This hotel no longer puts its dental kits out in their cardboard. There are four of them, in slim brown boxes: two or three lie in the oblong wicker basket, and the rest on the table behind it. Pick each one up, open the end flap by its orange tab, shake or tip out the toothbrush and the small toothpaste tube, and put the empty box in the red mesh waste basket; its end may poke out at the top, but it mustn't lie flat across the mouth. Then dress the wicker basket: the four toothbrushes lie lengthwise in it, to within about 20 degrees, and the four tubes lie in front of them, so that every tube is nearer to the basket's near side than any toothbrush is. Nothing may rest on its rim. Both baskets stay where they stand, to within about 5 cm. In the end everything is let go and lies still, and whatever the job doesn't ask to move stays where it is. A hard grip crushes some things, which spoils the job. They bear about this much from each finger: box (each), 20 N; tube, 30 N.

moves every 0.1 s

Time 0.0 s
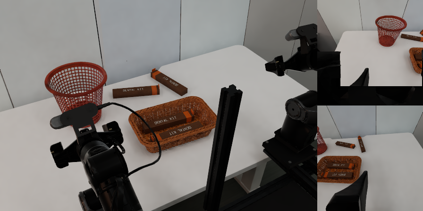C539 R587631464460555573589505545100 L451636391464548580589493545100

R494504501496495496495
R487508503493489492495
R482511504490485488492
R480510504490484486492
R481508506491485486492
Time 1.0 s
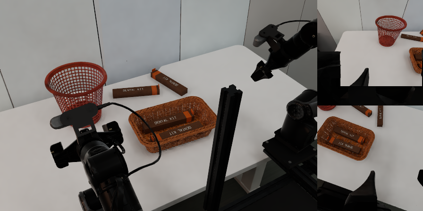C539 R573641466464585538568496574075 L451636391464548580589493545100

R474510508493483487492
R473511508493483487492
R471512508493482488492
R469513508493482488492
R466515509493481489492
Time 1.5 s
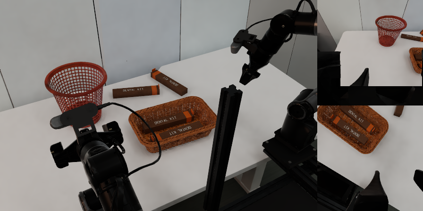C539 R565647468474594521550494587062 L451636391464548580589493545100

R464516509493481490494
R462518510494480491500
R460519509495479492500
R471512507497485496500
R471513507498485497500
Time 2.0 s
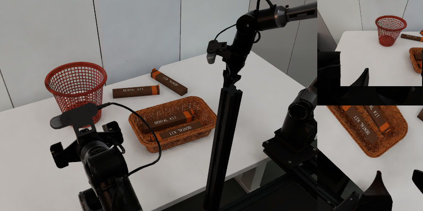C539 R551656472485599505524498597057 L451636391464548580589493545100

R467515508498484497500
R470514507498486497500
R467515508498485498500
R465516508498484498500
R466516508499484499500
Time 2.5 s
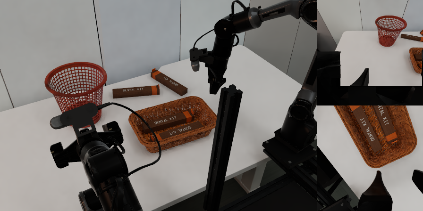C539 R540662474490599500506501600057 L451636391464548580589493545100

R464517508499484500500
R462518508500484501500
R463517508500484501500
R462518508500484502500
R462518508500484503500
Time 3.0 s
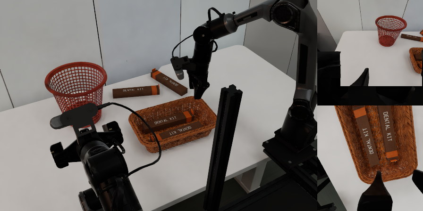C539 R527670478491600496485503599057 L451636391464548580589493545100

R464517508501485503500
R473512506501489503500
R480512504501492502500
R484513502500494502500
R486514501500495502500
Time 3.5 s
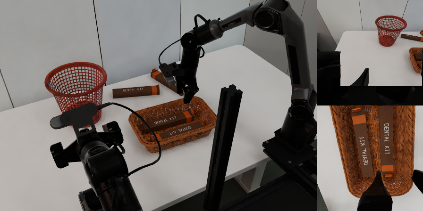C539 R517676480489599495471502596057 L451636391464548580589493545100

R487512501500496502500
R489510501501497502500
R490508501501497502500
R490507501501497502500
R490507501501497501500
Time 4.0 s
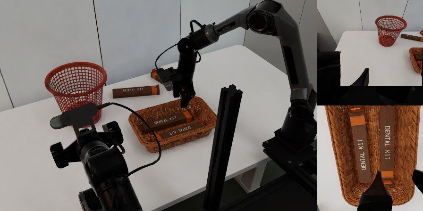C539 R514681480489599494467501594057 L451636391464548580589493545100

R490507501500497501500
R492505501
R494502501
R496500501
R496499501
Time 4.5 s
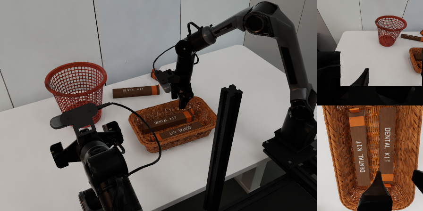C539 R513683480489599494465502594057 L451636391464548580589493545100

R496500500
R496500500
R497500500
hold
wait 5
R497514497
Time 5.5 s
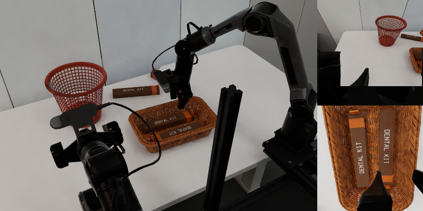C539 R512683480488599494465501594057 L451636391464548580589493545100

R495526493
R495527493
R498527494
R500525496
R501521497
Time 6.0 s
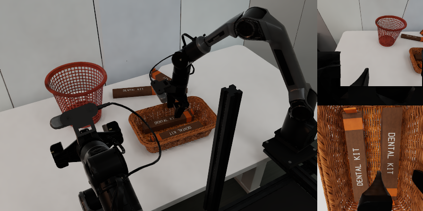C539 R509693479487599495464500593057 L451636391464548580589493545100

R502519497
R502516497
R502515497
R503511497
R502509498
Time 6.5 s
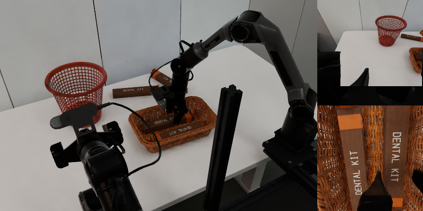C539 R508698478487599494465501594057 L451636391464548580589493545100

R502509498
R501510499
R500510500
R500508500
R500505501
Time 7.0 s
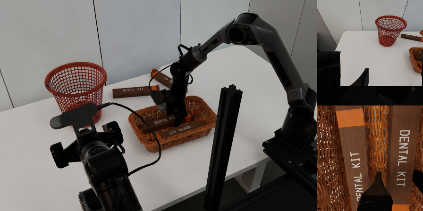C539 R509702478488599494464502593057 L451636391464548580589493545100

R500502501
hold
hold
hold
R500500501501500500495
R500500501501500500495
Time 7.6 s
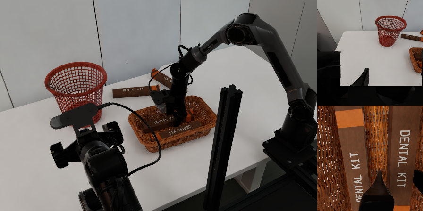C539 R508702478488599494464501593054 L451636391464548580589493545100

R501501500500500500492
R501501500500500500492
R501500500500500500492
R502501500500500500492
R502501499500500499492
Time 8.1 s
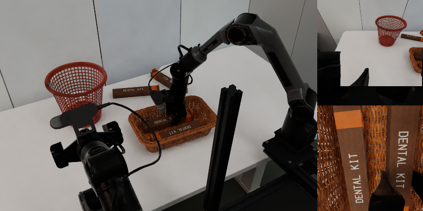C539 R508702478487599495465500594040 L451636391464548580589493545100

R502501499500500499492
R502500499500500499493
R502500499
R502501499
R502501499
R502500499500500500507
hold
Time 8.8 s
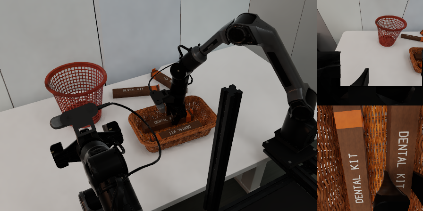C539 R508702478487599495465500594035 L451636391464548580589493545100

hold
hold
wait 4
R500485500 L501501504498500495495
R500470500 L502501508496499490495
R498457501 L503501511495499486492
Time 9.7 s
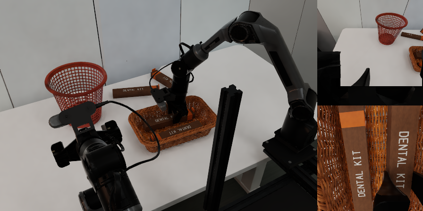C539 R509698478487599495464500593035 L450637392465552578588490546095

R498463501 L504499510497499489492
R496462503500501502500 L505499511497499487492
R494458505500501505500 L506498513497499486492
R493453507500501506500 L505498515496498484492
R490450511499501511500 L506499517496497482492
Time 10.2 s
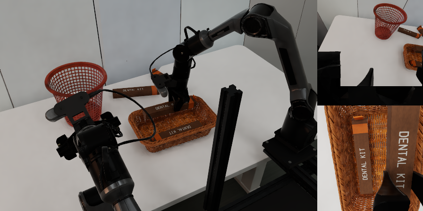C539 R509683478485599494464500593035 L452637397474562574585478548080

R489450514498502515500 L507499518496496481492
R489456514498501515500 L506499516497496483492
R488456516498502517500 L507499517497496482492
R487455518498501519500 L507499518497495481492
R488459516498501518500 L506499516497495483492
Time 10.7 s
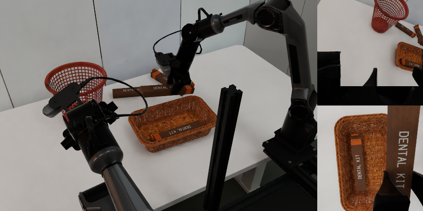C539 R506668483467594491467497594035 L454638402486571569574462555066

R487457517498501520500 L507499517497495483492
R486454518498502521500 L507498519497494482492
R487458517499502519500 L506498518498495484492
R487455518500502520500 L507498520498494483492
R487452519500502521500 L507498522498493481494
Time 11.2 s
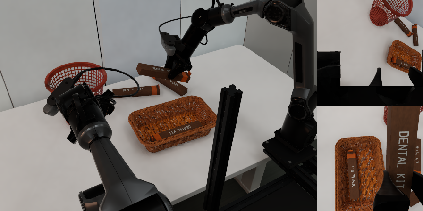C539 R504657488448585489470494595035 L456638408496576564562451561053

R490460516501501517500 L505497519498494485500
R490464515504501516500 L506497520498493483500
R491467514508502514500 L507498523498492481500
R492473513514503511500 L508498526497490478500
R494480513518505509500 L509498528496489477500
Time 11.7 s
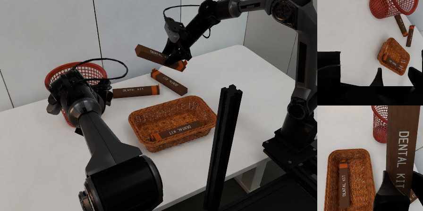C539 R501645493433574497475481595035 L458639416510579560539441571051

R495490512522505505500 L508498529496488477500
R495495509525503503500 L509498529496488477500
R496497508527502502500 L509498529496488477500
R496497508528502503500 L509498529496488477500
R496496509528501504500 L510498530495488477500
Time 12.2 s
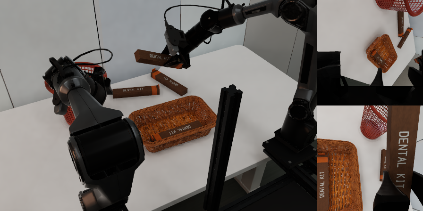C539 R500647495432570522477452585035 L461639427524578557508439579051

R496495509528500504500 L510498530495487478500
R496494509528499505500 L510498530494487478500
R495493509528499505500 L510497529494487478500
R495493508528498506500 L510497530494487478500
R495493508527498507500 L510498530494487477500
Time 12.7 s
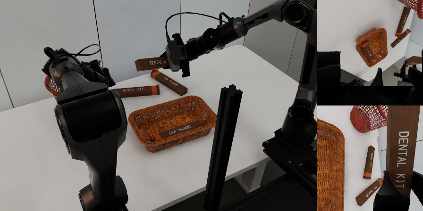C539 R500650496429557543476425561035 L464639438537575555477450583051

R495495507526497508500 L510498530494487477500
R494497507526496508500 L510498530494487478500
R495498506525495509500 L511498530493487478500
R494498505525494510500 L510498530493487478500
R494498504524493512500 L510498530493487478500
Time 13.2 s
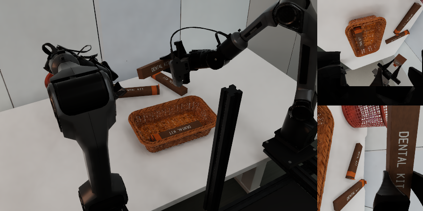C539 R499652497422535552479407531035 L467640449547568556450468581051

R495498505523493514500 L510497530492488478500
R496496505515495511500 L511497531492488478500
R497493505508498508500 L511497530492488478500
R498491505503500505500 L511498528492488479500
R499492505502501504500 L509498525493490481500
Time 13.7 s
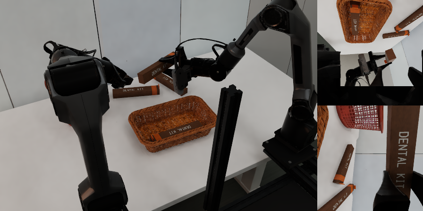C539 R499653497416520551486402515035 L470640460555560558432493573051

R499494504501501503500 L508498522494491484500
R499494504501501503500 L506497515496495489500
R499495504 L506497512497496491500
R499496503 L505498511497496491500
R499497502 L506498511497496491500
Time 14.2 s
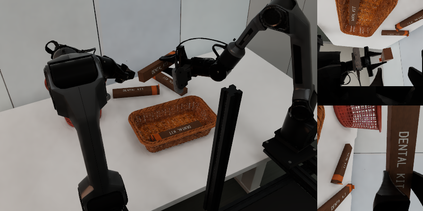C539 R499652498416518552488402514035 L471640465557556559426505567051

R498498501 L506498511497496491500
R498498501 L506498511497497491500
R499498501 L506498512497496491500
L505498509498497493500
L505498506499499495500
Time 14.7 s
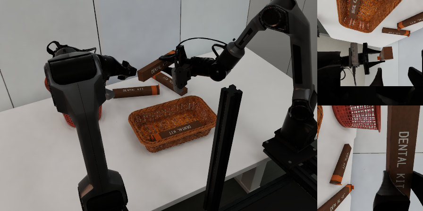C539 R498652498416517552488402514035 L472640469559554560424514563051

L503498504
L503498503
L503498502
L503498502
L503498501
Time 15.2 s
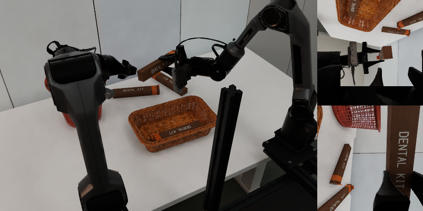C539 R498652499416517552488402514035 L472640469559553561423514563051

L503499500
L503499499
L502499499
hold
hold
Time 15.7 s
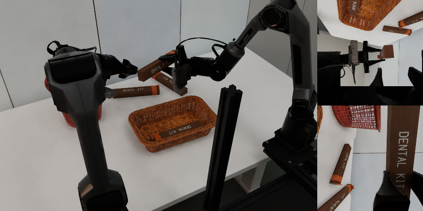C539 R498652499416517552488402514035 L473639470561552560424516563051

hold
hold
L509509508
L518517516
L519519518500501501500
L516518520
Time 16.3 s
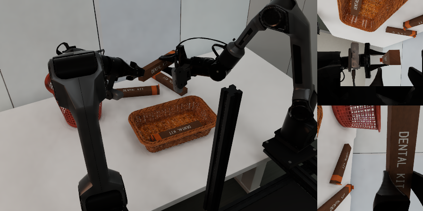C539 R498652499416517552488402514035 L479644473562552558425518564051

L513514518
L512513517
L508509513
L505508512
L504506510
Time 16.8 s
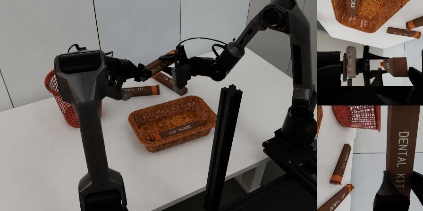C539 R498652499416517552488402514035 L484649478562552558425518564051

L503506510
L503505509
L503505508
L503505508
L502505508
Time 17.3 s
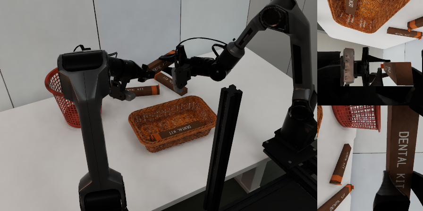C539 R498652499416517552488402514035 L487651480562552558425518564051

L500503506
L499501504
L498500503
L497500503
L497500503
L497500503
L497500502
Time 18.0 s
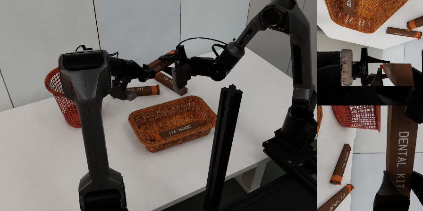C539 R498652499416517552488402514035 L487652482562553559425517564051

hold
hold
hold
hold
L500500500500500500495
L500500500500500500495
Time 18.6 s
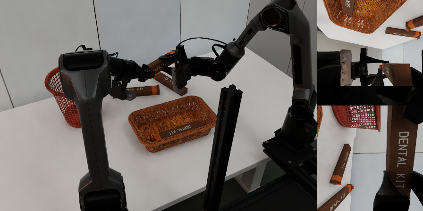C539 R498652499416517552488402514035 L487652482561553559425516564047

L500500500500500500492
L500500500500500500492
L500500500500500500492
L500500500500500500492
L500500500500500500492
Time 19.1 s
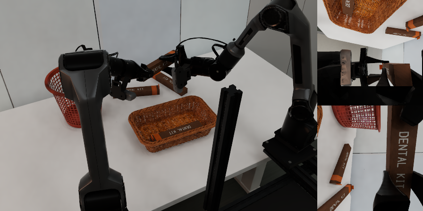C539 R498652499416517552488402514035 L487652482561553559425516564034

L500500500500500500492
L500500500500500500492
L500500500500500500492
L501500499500500500493
L502500499
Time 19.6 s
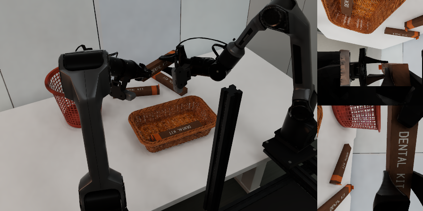C539 R498652499416517552488402514035 L486652482560553560424516563024

L502500499
L502500499
L502500499500501500507
L502500499
hold
R500500500500500500521
R500500500500500500521
R500500500500500500513
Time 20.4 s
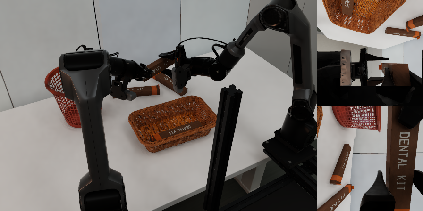C539 R498652499416517552488402514053 L487652482561553559424516564024

hold
L498500500
hold
L498500500
R511498493 L498500500
R522496487 L498500500
R526491492500503499500
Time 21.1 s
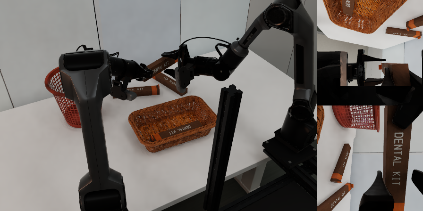C539 R501650497416517552488402514055 L487652482561553559425516564024

R524486500501506499500
R518483513502508499500
R516485522501510498500
R512494526500507497500
R508498528500504498500
